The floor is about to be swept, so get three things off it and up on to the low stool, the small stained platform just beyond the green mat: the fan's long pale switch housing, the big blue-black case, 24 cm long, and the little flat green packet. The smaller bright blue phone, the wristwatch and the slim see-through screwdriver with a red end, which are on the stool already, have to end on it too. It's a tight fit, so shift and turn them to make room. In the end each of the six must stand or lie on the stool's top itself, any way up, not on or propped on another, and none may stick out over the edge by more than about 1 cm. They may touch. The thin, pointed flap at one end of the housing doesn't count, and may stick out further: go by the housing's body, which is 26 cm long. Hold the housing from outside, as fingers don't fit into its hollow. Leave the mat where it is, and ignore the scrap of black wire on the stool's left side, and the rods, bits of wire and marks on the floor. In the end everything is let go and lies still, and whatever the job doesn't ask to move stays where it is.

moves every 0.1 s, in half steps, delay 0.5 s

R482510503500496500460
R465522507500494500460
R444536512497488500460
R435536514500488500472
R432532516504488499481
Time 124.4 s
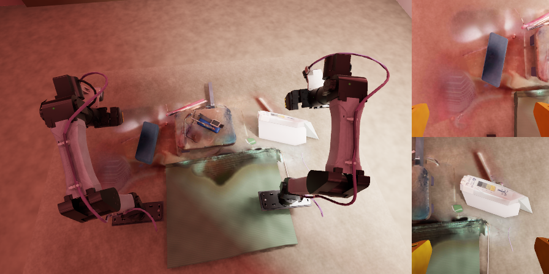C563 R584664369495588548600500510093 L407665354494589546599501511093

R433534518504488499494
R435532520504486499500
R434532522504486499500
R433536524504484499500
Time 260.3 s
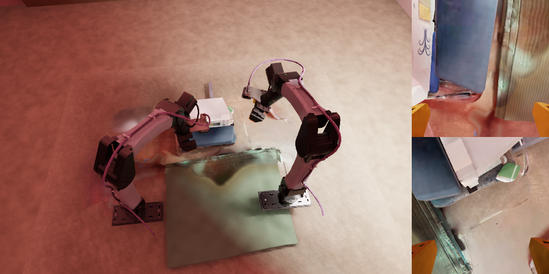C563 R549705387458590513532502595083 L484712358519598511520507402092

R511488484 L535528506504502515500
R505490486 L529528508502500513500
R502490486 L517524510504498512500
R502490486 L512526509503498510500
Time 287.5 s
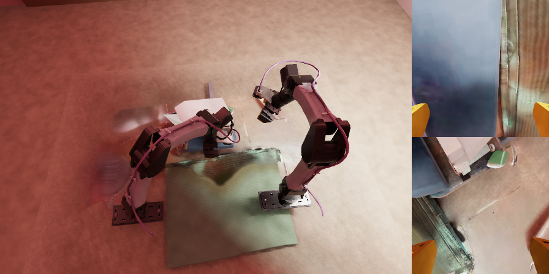C563 R557702385457588518539500592083 L503729357504599513505513401092

L507482552518498494500
L505488539515498496500
L505492526512500499500
L506494518509500498500
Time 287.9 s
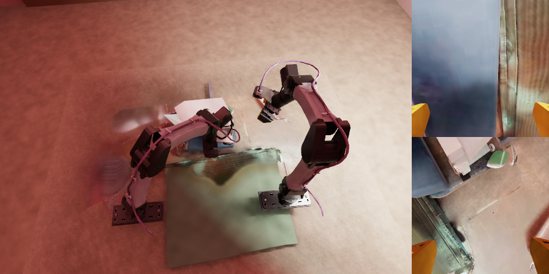C563 R557702385457588518539500592083 L503728358505599513505513401092

L504496512507500500500
L500500507
L500500503
hold
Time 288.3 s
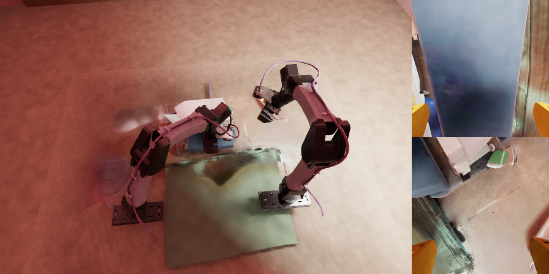C563 R557702385457588518539500592083 L503727362507598517506516401092

hold
L499502496
L499502496
L499502496
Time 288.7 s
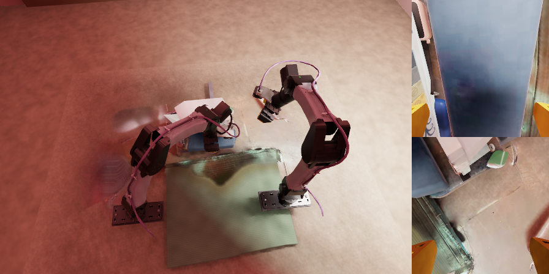C563 R557702385457588518539500592083 L504726364507598520506519402092

L499502496
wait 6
L498512497
L498522497
L496528498
L497528500
L501522502
L501522502
L500526500
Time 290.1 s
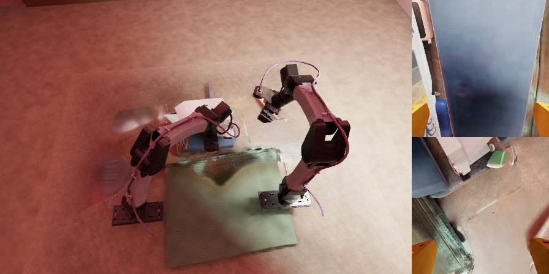C563 R557702385457588518539500592083 L504727364507598520506519402092

L499526498
L498526497
L499524498
L499520498
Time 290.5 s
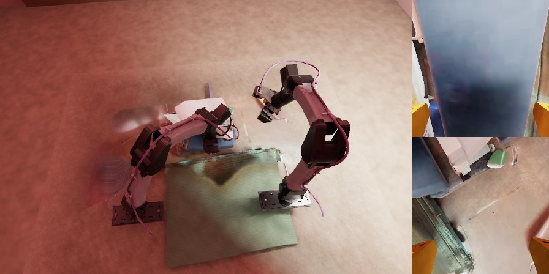C563 R557702385457588518539500592083 L504730364508598520506520402092

L499518498
L499516498
L498514497
L498514497
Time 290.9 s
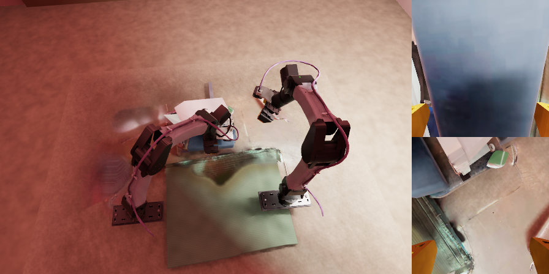C563 R557702385457588518539500592083 L504732364508598520506520402092

L498512497
L498512497
L498506497
hold
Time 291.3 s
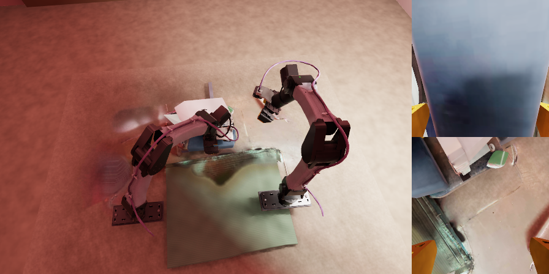C563 R557702385457588518539500592083 L504733364508598521506520402092

hold
hold
L499500498500500500468
L500500500500500500468
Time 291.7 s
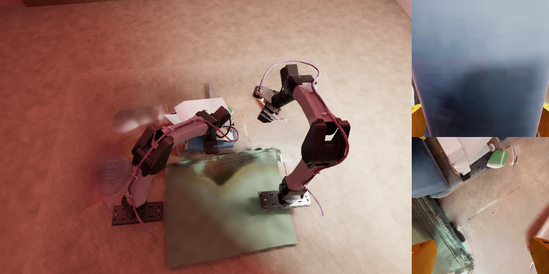C563 R557702385457588518539500592083 L504734364507598520506519402092

L498500497497500500477
L499500496497500500480
L499500496497500500480
L499500498497500500480
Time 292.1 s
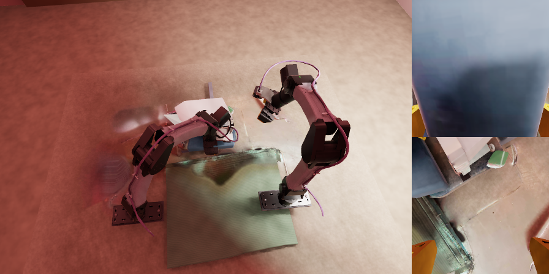C563 R557702385457588518539500592083 L504734364507598521506520402084

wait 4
L502492499
L502486499
L501472494
L500460493
L496438485
L494418479
L491396474
L488376471
L494380482508498494490
L505388496514498489490
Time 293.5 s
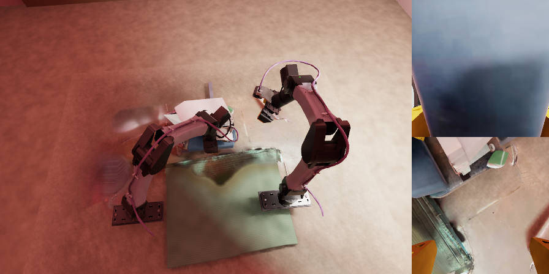C563 R557702385457588518539500592083 L503734364507598520506519402081

L520400510518498484490
L522410513520500483490
L524412515520500483490
L524414515520500483490
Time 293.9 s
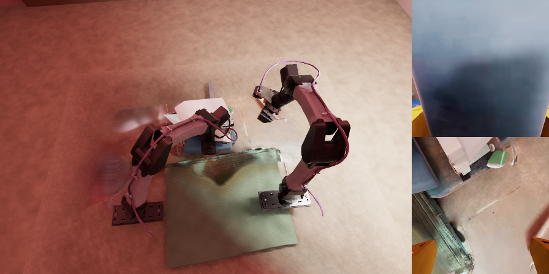C563 R557702385457588518539500592083 L498731359500599512505512401081

L524418515518500484490
L518436514516500488490
L509462508510498493490
L500492503
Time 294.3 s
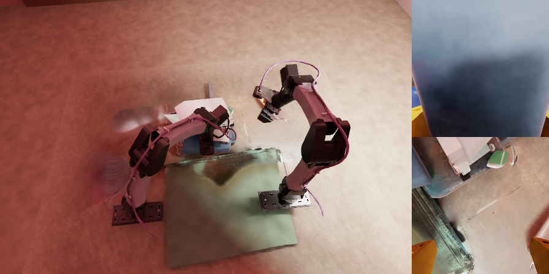C563 R557702385457588518539500592083 L498728358500599512505512401081

L497508502
L496512501
L500510503
L500510503
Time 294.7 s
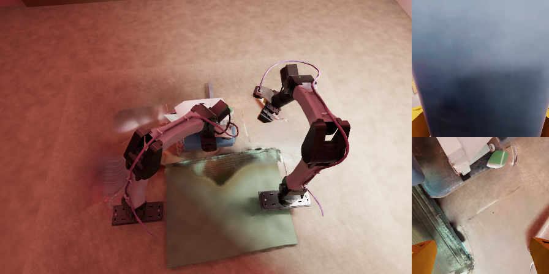C563 R557702385457588518539500592083 L502717360508598520506519402081

L479506499
L459504496501496502490
L436500488501492502490
L423490488503490500490
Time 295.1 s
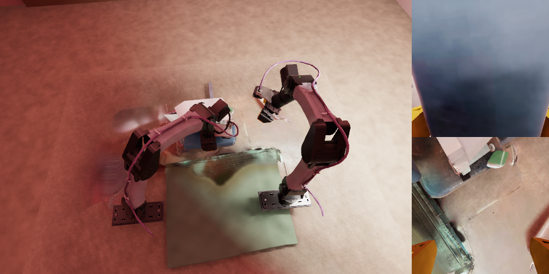C563 R557702385457588518539500592083 L501717359507598519507518402081

R482506493506496495500 L420480493506488498490
R465510487513494490500 L422478496508488497490
R447518477524490482500 L424484495506488498490
R438516472535486476500 L422492494504488499490
R443506481546488475500 L421496492503488500490
R451504495552490476500 L420496490503488500490
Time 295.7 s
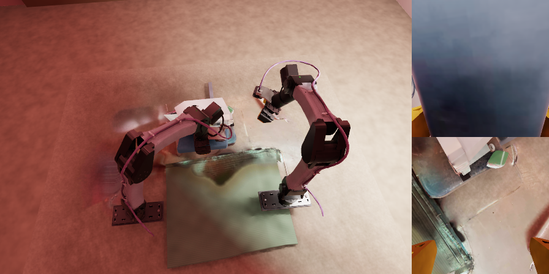C563 R557702385457588518539500592083 L491717356505598517511517402081

R456504505555492476500 L422494489503488500490
R456504508556492478500 L420494488503490500490
R457502510558494481500 L421496485501490502490
R457498513560494482500 L420498483500490503490
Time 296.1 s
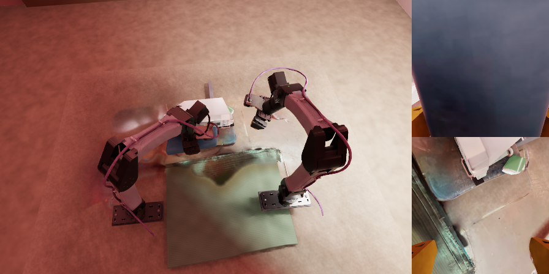C563 R545707377463590524526486595083 L477714354504598519521518404081

R456494518562494486500 L420500480498492504490
R454490522564494489500 L417502477498492504490
R449490526567494492500 L419504473495494504490
R447486530568492494500 L422506474495496504490
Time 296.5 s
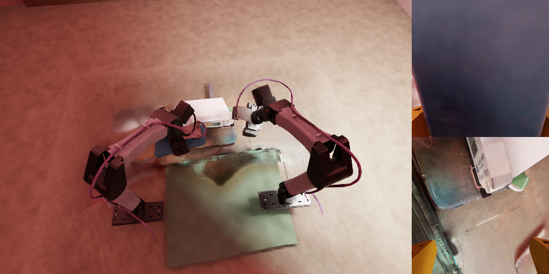C563 R537711374469588536515467593083 L467711353504598521529519406081

R439482536569492498500 L433508475492498503490
R436482541567492499500 L445510477492500503490
R438490544561494501500 L457512477491502502490
R445494544554496502500 L463512478493504500490
